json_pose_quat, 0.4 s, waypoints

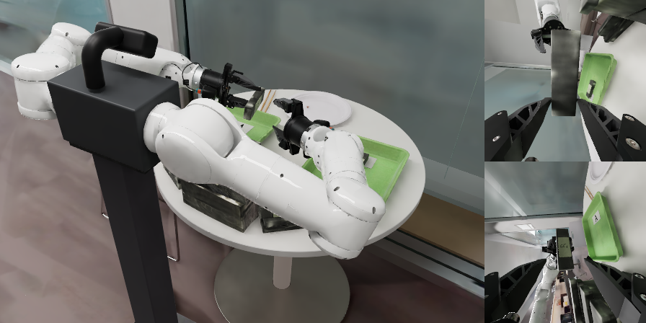R 434 -138 267, 47 88 -11, -13 -6 -99, 65. L 511 -32 261, 20 -97 -15, -7 14 -99, 41. Camera -537 -608 922, 69 41 -60, 50 -86 -1
{"right": {"position": [0.434, -0.138, 0.267], "rotation": [0.652, -0.715, 0.215, -0.133], "gripper": 0.065}, "left": {"position": [0.511, -0.032, 0.261], "rotation": [0.050, -0.093, 0.752, -0.651], "gripper": 0.041}}

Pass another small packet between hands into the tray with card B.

{"right": {"position": [0.453, -0.107, 0.267], "rotation": [0.683, -0.706, 0.155, -0.106], "gripper": 0.066}, "left": {"position": [0.533, -0.029, 0.257], "rotation": [0.057, -0.110, 0.699, -0.704], "gripper": 0.026}}
